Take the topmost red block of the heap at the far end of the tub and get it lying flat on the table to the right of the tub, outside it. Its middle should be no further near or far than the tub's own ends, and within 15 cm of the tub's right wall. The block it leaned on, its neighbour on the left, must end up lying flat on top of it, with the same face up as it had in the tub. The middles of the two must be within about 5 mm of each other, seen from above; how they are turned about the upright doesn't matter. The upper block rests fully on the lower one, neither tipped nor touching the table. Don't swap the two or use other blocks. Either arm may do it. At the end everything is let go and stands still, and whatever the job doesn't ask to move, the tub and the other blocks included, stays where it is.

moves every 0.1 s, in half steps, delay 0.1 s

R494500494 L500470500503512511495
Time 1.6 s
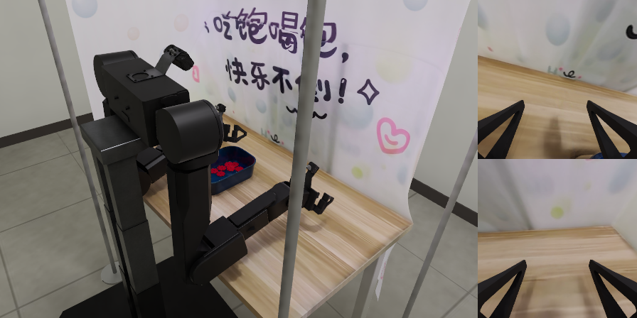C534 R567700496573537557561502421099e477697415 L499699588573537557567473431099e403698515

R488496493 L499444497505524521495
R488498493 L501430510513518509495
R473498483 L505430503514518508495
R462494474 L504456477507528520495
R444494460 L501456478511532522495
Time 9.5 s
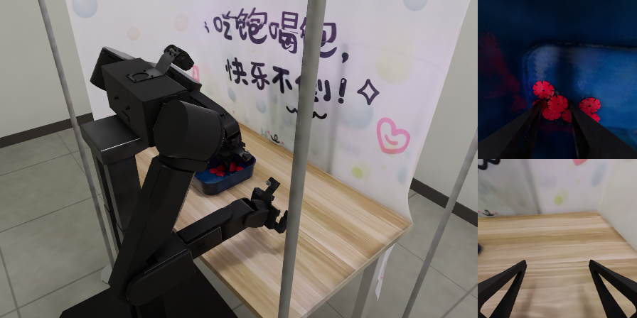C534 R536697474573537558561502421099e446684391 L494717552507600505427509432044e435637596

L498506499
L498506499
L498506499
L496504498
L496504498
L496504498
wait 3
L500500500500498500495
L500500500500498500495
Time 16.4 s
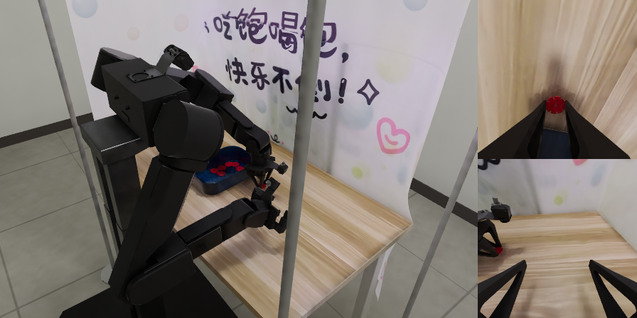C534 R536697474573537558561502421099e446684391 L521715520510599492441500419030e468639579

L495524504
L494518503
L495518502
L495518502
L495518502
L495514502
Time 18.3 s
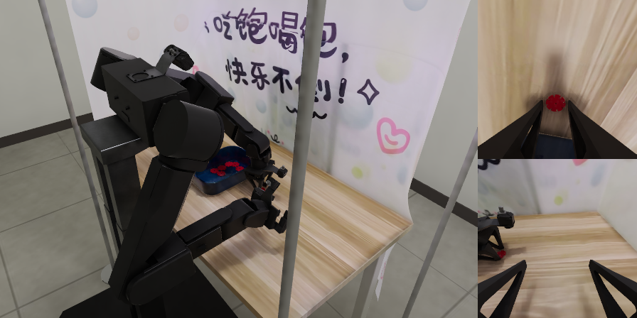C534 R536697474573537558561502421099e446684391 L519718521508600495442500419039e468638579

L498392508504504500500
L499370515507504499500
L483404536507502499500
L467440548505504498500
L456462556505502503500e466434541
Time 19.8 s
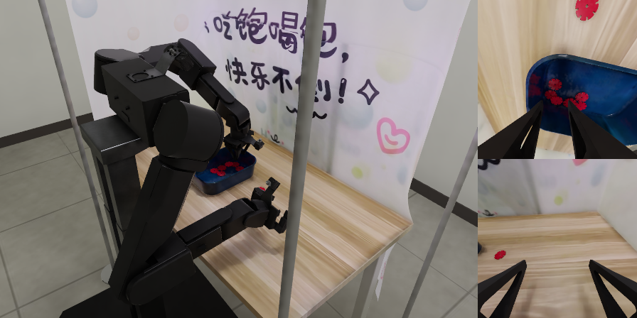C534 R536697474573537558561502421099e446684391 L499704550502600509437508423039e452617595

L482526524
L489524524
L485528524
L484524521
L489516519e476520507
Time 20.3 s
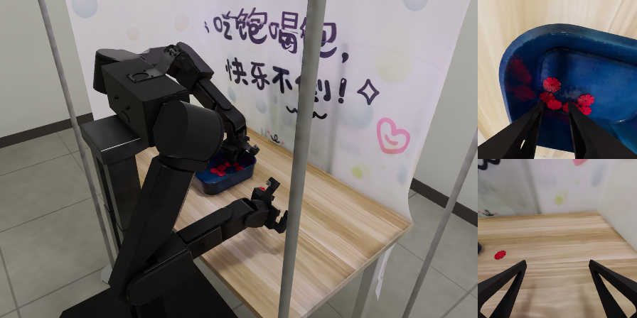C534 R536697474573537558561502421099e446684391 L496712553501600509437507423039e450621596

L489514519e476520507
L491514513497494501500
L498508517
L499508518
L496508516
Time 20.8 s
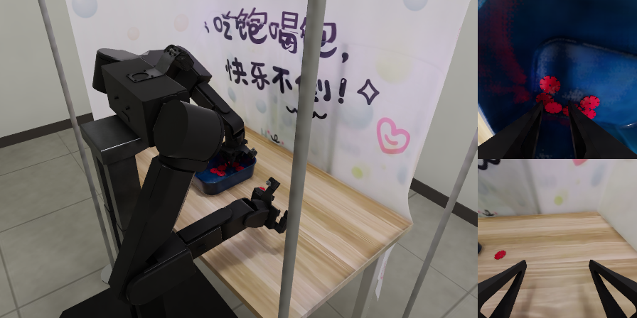C534 R536697474573537558561502421099e446684391 L494715554500600508437506423039e448624596

L495502513
L496498511
L496498511
L496498511
L497498510
L499498506
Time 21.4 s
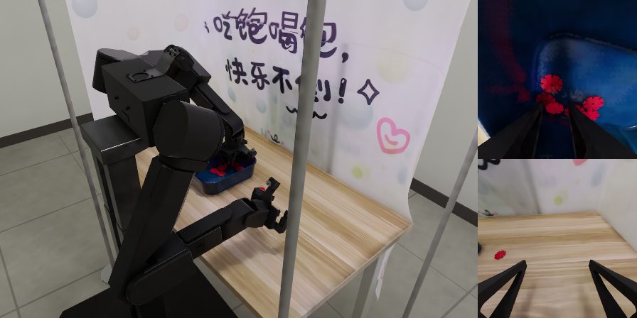C534 R536697474573537558561502421099e446684391 L494716556500600509438507422039e447624596

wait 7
L498502504
L495504509
L492506511
L490506510
L492506507
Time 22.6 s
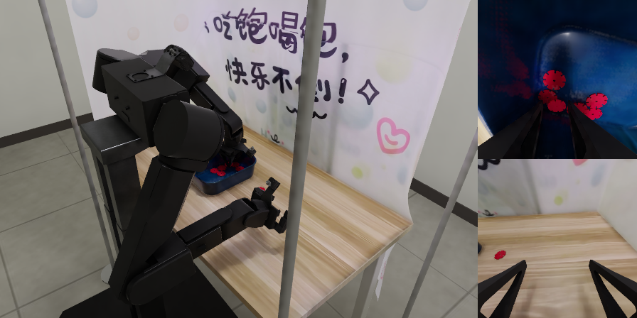C534 R536697474573537558561502421099e446684391 L493716558500600509438507422039e445624597

L495508502
L496512500e494516499
L496518500e495518497
L497514501
L500506504
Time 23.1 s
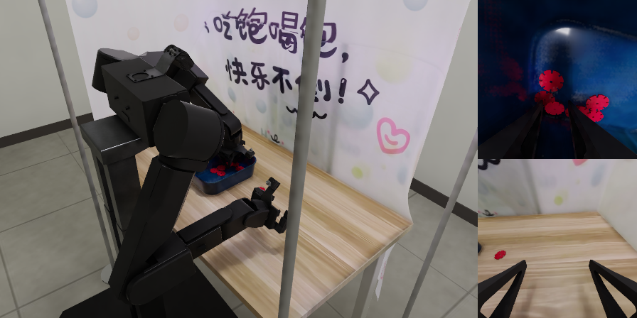C534 R536697474573537558561502421099e446684391 L492718557500600508437507422039e444626597

L500504504
L500504504
L500504504
L500504504
L500504504
L500504504
L501504503
L501504503
L501504503
L499504502
L499504502
hold
L499504502
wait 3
L499496502
L501490503
L502490505
L502492505
L502498505
L500506504
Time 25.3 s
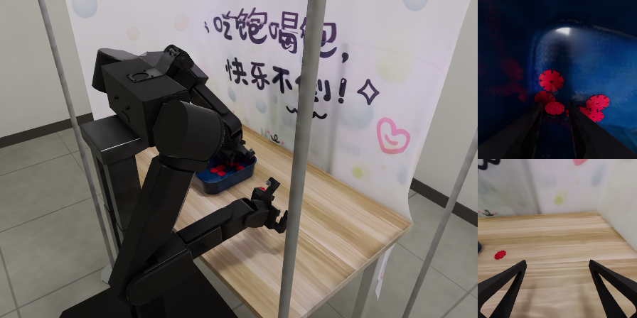C534 R536697474573537558561502421099e446684391 L493718558500600508437507422039e444626597

L500506504
L502504505
L502504505
L500504504
L500504504
L500504504
L498504504
L498504504
L500504504
L500504504
L500504504
L500504504
L500504504
L500504504
L498502504502498501495
L497500501502498501495
L496502500500498500495
L495502497500500500495
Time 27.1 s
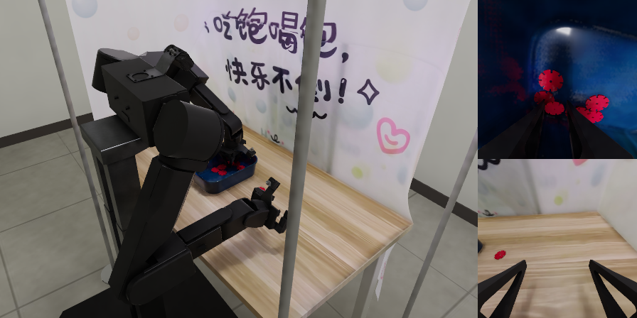C534 R536697474573537558561502421099e446684391 L493718558501600509438507422033e444626597

L495502497499502502495
L493502496499502502495
L493502496499500502495
L495500497499500502495
L495500497499502502495
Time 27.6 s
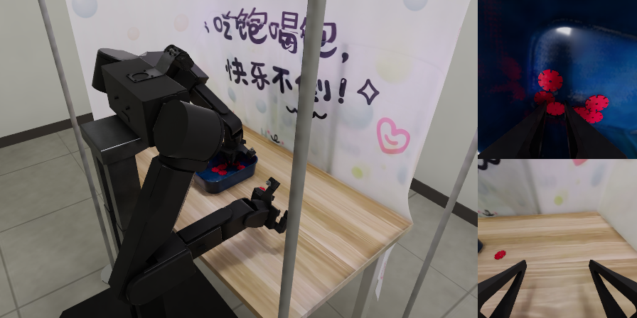C534 R536697474573537558561502421099e446684391 L493718558501600509438507422028e444626597

L495502497500502500508
L497494496
L497488494
L501476494
L504464493
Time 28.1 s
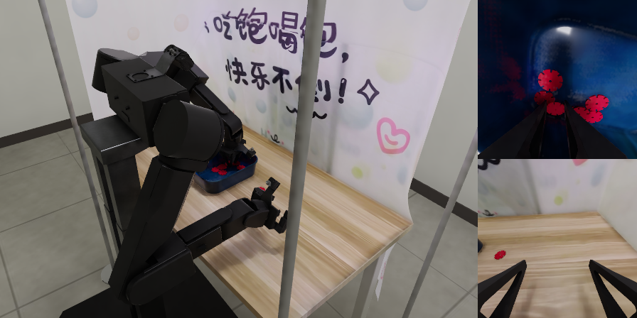C534 R536697474573537558561502421099e446684391 L493718559500600509439507421028e444626597

L509466491
L515476490
L511486492
L509486491
L509486491
L509486491
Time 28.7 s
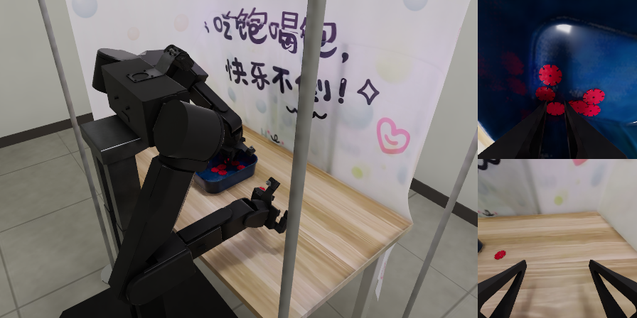C534 R536697474573537558561502421099e446684391 L492715559499600510439507421028e444624597

L510488494
L509490496
L504494497
L502498496
hold
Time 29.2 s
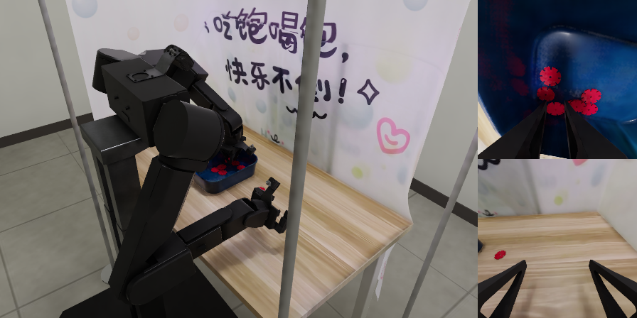C534 R536697474573537558561502421099e446684391 L493714558500600509438507422028e444623598

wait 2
L508462490499498502500
L514426483
L539408467499502497500
L543416451499500502500
L551454439
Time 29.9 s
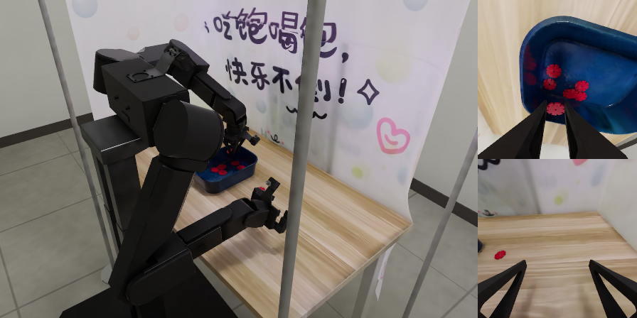C534 R536697474573537558561502421099e446684391 L497699554495599509442505419028e448617597

L558480431497504501500
L549498444e578484461
L554504455501498503500e580478457
L557504467507498504500
L552510463503496506500
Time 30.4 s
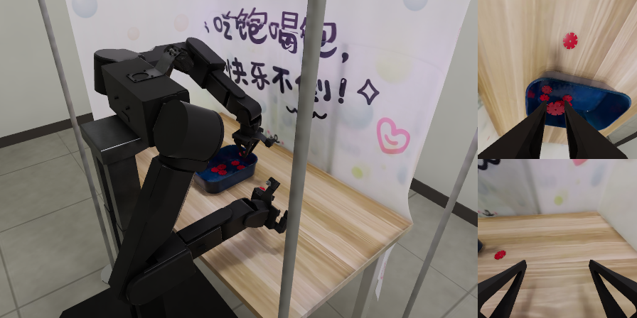C534 R536697474573537558561502421099e446684391 L510694538495600507440502420028e464614588

L550518459502496505500
L554526456501496503500e567498443
L545528456500496504500e563496443
L532544474507498504500
L527554485504496500500
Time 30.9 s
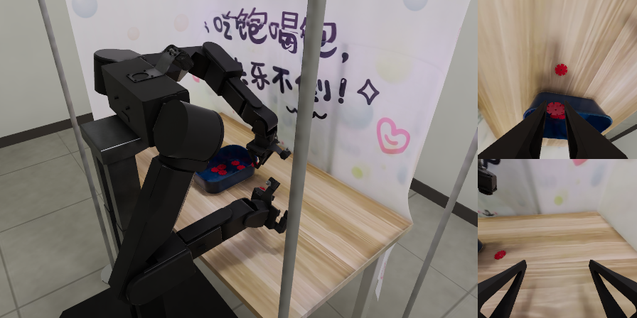C534 R536697474573537558561502421099e446684391 L520698526492600505440499420028e478615577

L514564487
L501548489
L501538494e517514477
L504538497e515512481
L501538498
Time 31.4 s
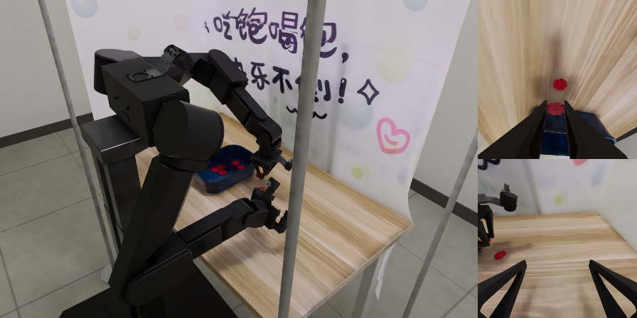C534 R536697474573537558561502421099e446684391 L521707523491599506441500420028e482619572

L504532497
L498534499
L498532499
L501530498
L499530497
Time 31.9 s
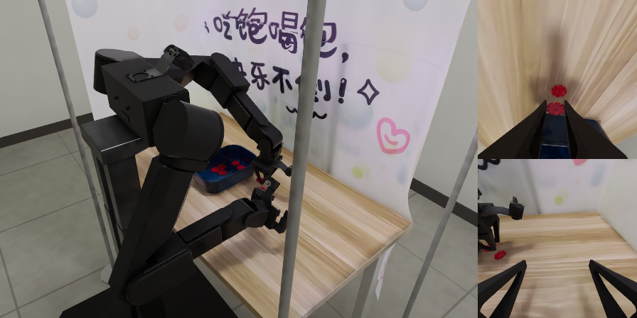C534 R536697474573537558561502421099e446684391 L522710522492599506441500419028e483621570

L497530496
L498524499
L499518502
L500514504
L500514504
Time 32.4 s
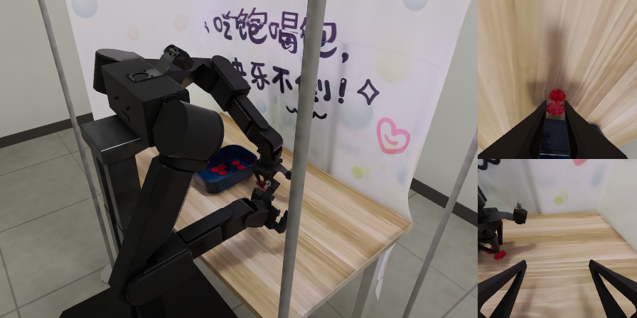C534 R536697474573537558561502421099e446684391 L522713521491599506441500419028e484623569

L500514504
L498514504
L497510501
L500506500
hold
hold
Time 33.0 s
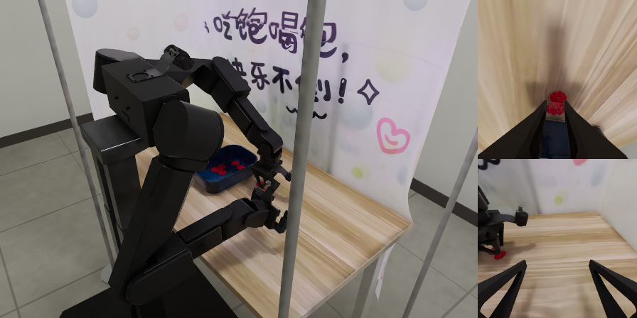C534 R536697474573537558561502421099e446684391 L522714521491599507442500419028e484624568

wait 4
L499506497
L500512496
L499514493
L501514494
L503512495
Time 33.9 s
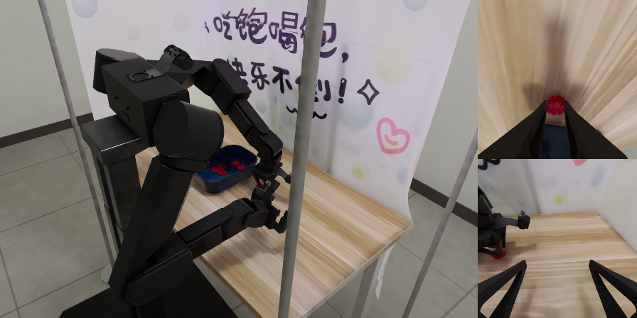C534 R536697474573537558561502421099e446684391 L522717520491599507441500419028e485625567

L502508496
Le495512502
Le494510503
hold
L504494502
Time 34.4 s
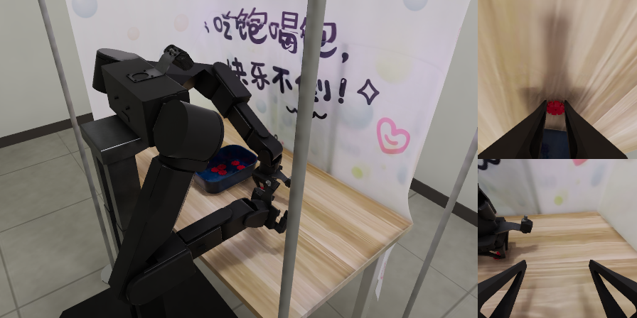C534 R536697474573537558561502421099e446684391 L522719519491599508441501419028e485628566

L504494502
L504494502
L502496501
hold
hold
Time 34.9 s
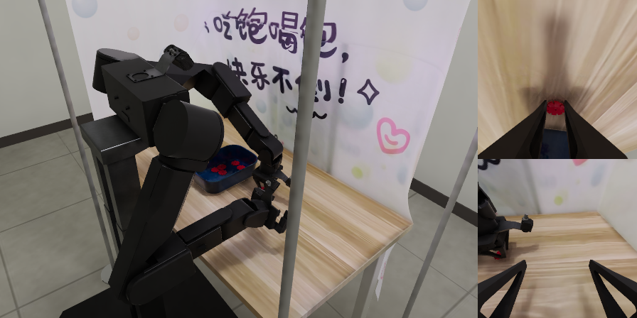C534 R536697474573537558561502421099e446684391 L523718519491599507441501419028e485628566

hold
L499500502499500502523
L499500502500500500523
L501500503500498500514
hold
hold
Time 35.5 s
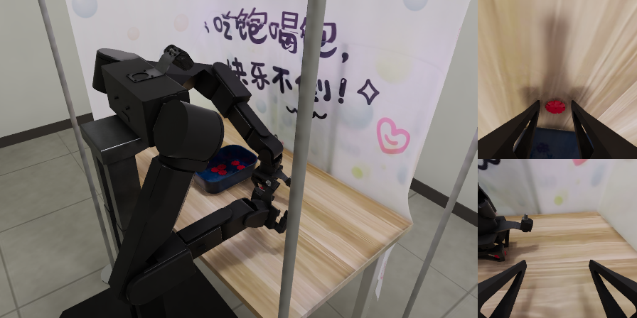C534 R536697474573537558561502421099e446684391 L522718519491599507441500419050e484627567

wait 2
L499474502
L498448504
L495418513496502491500
L484402512490504485500
L470400518489504487500
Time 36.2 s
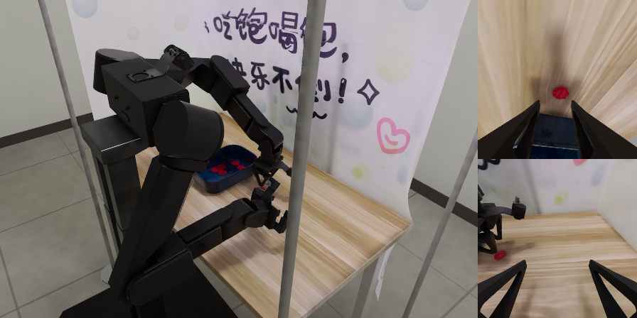C534 R536697474573537558561502421099e446684391 L522706523494600505444501417050e481621572

L467404514489506487500
L478438499493508492500
L487474491497506496500
L493498487
L493500485
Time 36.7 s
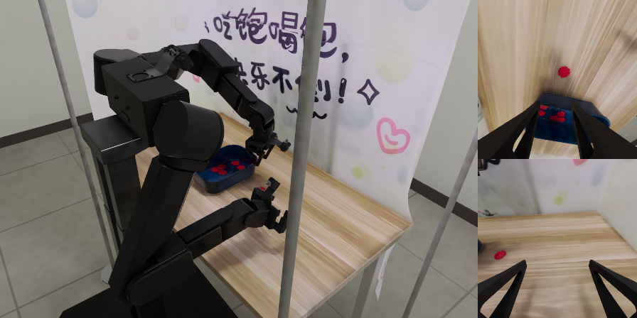C534 R536697474573537558561502421099e446684391 L519693527501600501444501417050e473612582

L492500486
L492500486
L495500488
L498502492
L498502495
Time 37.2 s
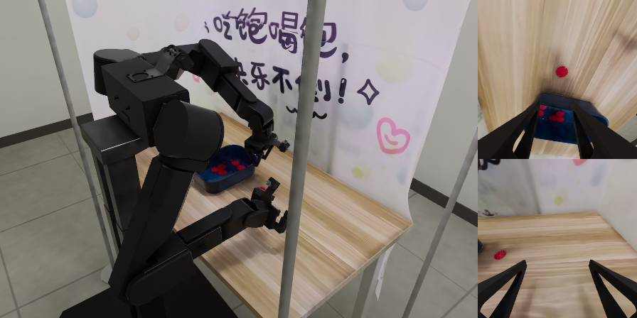C534 R536697474573537558561502421099e446684391 L518693526501600501442501418050e473612581

hold
hold
hold
hold
hold
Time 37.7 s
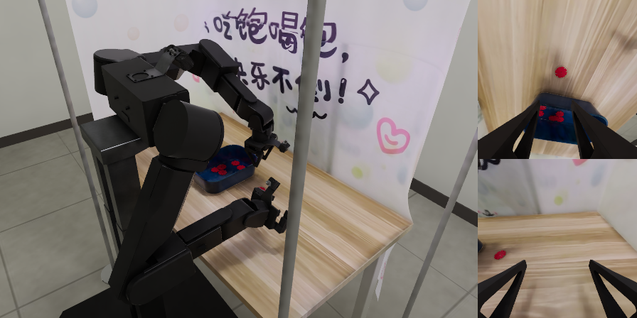C534 R536697474573537558561502421099e446684391 L518693526501600500442501418050e474612581

hold
hold
hold
hold
hold
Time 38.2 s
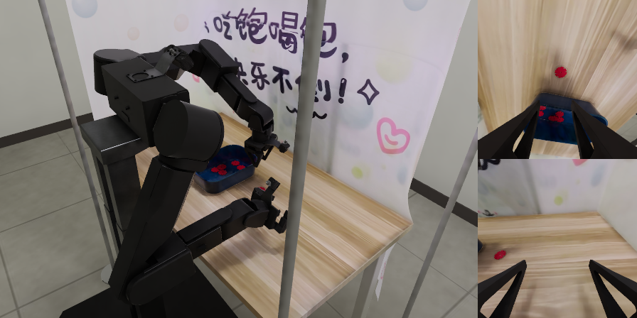C534 R536697474573537558561502421099e446684391 L518693526500600500442501418050e474612581

hold
hold
hold
hold
hold
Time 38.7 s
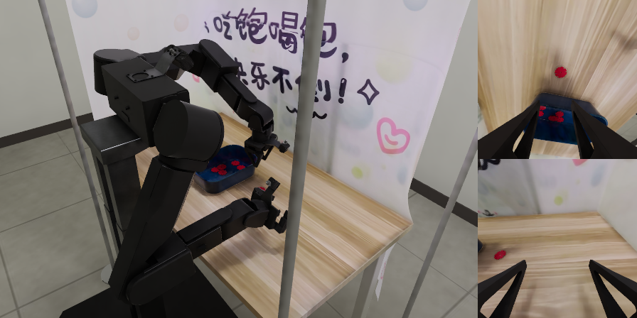C534 R536697474573537558561502421099e446684391 L518693526500600500442501419050e474612581

done
